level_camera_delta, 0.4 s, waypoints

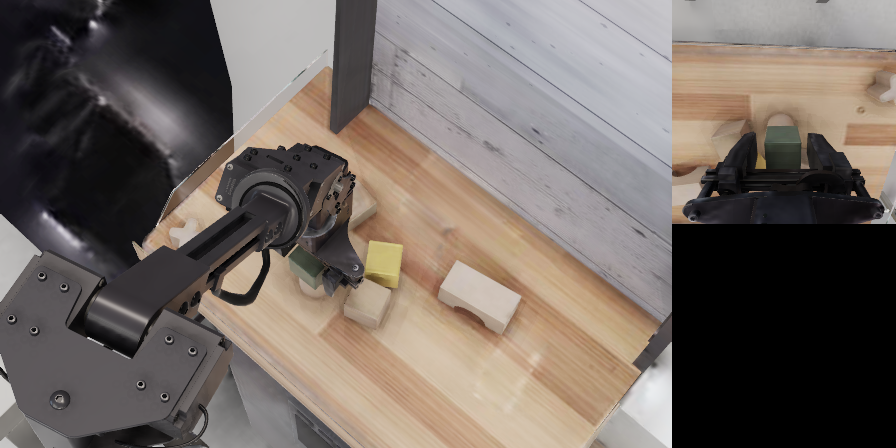R -21 828 332, 0 100 1, -76 -1 65, 47. Camera 877, 0 92 40, 100 0 0

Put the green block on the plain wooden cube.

R500500500500500500457
